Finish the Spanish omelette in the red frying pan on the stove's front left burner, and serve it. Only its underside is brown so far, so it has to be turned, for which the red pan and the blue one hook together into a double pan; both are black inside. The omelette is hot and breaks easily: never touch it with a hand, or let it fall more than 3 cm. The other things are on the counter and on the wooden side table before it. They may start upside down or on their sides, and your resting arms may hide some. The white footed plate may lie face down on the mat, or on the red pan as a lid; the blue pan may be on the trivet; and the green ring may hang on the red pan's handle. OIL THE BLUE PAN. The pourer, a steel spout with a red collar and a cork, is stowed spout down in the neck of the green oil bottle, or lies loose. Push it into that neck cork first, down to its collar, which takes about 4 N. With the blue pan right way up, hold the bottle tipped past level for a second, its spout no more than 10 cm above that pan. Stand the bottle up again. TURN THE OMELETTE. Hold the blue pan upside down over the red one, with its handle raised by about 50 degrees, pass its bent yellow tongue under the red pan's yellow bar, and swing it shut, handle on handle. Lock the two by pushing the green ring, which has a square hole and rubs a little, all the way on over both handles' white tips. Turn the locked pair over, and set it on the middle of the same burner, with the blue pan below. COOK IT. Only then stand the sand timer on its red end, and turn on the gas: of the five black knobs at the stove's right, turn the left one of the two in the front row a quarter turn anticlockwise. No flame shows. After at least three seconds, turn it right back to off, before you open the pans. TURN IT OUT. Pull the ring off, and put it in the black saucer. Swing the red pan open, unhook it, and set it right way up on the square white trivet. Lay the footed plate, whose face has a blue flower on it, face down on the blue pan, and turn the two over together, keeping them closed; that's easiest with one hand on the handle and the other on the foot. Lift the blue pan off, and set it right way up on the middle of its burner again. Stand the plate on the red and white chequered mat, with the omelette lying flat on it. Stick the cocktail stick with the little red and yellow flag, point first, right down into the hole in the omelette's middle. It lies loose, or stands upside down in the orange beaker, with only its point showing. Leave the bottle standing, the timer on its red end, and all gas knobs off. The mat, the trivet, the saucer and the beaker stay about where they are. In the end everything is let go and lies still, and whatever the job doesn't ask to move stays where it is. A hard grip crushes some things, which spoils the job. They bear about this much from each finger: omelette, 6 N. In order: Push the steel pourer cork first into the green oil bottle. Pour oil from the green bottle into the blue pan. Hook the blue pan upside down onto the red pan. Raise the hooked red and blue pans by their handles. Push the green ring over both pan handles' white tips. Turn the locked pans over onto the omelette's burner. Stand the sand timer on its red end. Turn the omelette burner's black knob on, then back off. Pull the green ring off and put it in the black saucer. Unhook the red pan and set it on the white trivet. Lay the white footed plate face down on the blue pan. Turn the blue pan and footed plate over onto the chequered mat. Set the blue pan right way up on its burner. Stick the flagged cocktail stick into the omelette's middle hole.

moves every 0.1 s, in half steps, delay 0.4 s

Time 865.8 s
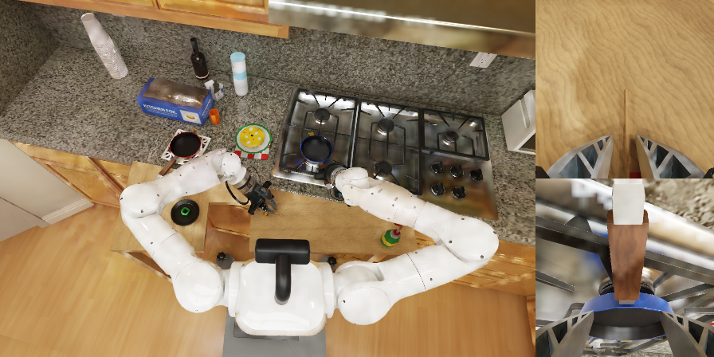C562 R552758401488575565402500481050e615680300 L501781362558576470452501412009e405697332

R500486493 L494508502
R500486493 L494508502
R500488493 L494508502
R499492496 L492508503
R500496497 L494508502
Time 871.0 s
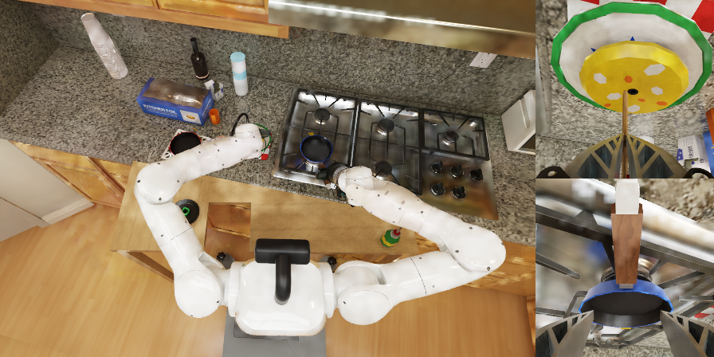C562 R552753398488575564402500481050e617680296 L478750439497572569400504493003e423675337

L495502514506504505498
L497502512505504504498
L498502511505504504498
L498502507
hold
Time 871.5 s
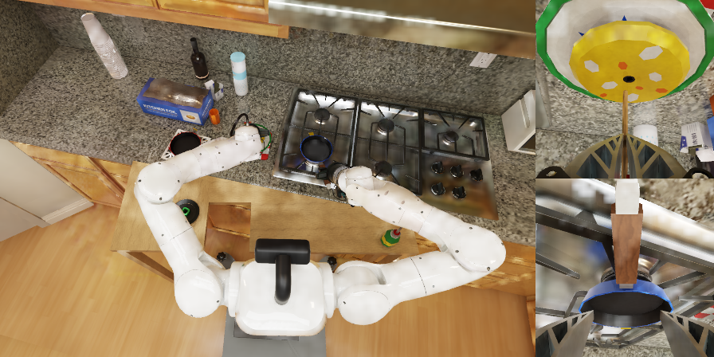C562 R552753398488575564402500481050e617680296 L477750442497568573400500496003e423675338

hold
hold
L500512493500498497498
L500520487
L499520488499498498498
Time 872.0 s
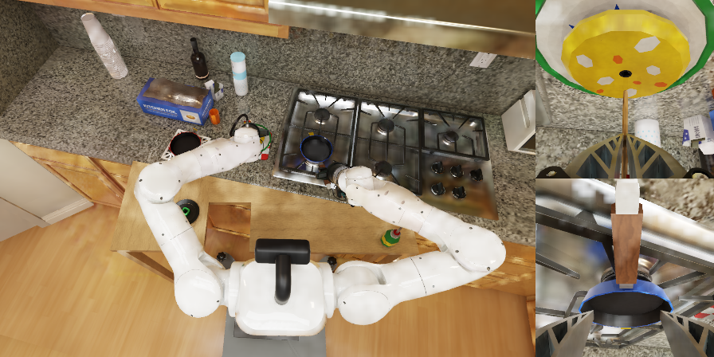C562 R552753398488575564402500481050e617680296 L476750444497566575400499497003e422676338

L497510500
L496508508
L497508510
L497508510
L499508508
L498510507
